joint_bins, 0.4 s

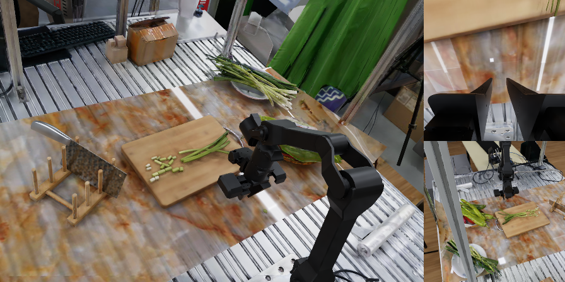R joints -15 104 66 -53 0 -8, 297 -77 40, -2 1 -100, -11 -99 -1, 25. Camera -28 479 804, 48 -53 -69, -55 -80 23

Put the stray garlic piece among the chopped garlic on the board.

93 114 105 137 130 105 77
